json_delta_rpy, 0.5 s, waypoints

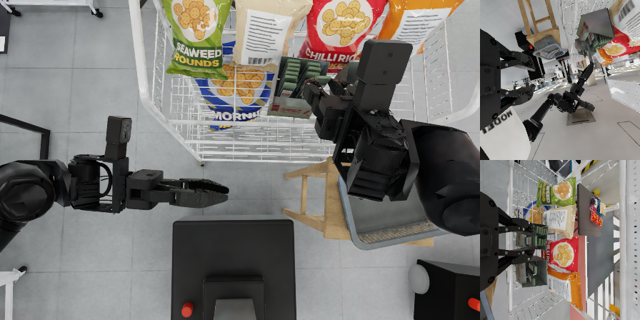R 504 -176 192, 70 -3 -71, -5 -100 0, 28. L 293 22 194, -9 -100 1, -27 4 96, 42. Camera 300 6 697, 11 -3 -99, -2 -100 3

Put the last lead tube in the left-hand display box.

{"right": {"position": {"x": 14.3, "y": -1.8, "z": -41.1}, "rotation": {"roll": -0.7, "pitch": 0.0, "yaw": -5.8}, "grip": 0.18}, "left": {"position": {"x": 0.3, "y": 0.0, "z": -0.3}, "grip": 0.46}}
